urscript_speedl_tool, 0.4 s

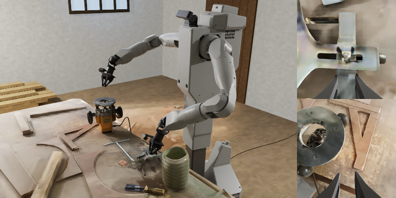R -343 655 2107, -34 79 -51, -83 0 56, 21. L 19 951 1605, -41 90 -11, -26 -1 97, 22. Camera 990, 0 34 94, 100 0 0

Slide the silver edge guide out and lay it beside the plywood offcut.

speedl(in_tool([0.001, 0.001, -0.001, 0.00, 0.00, 0.00]), a=5) # right
rq_move(197) # right
speedl(in_tool([-0.009, -0.002, 0.021, 0.00, 0.00, 0.00]), a=5) # left
rq_move(255) # left
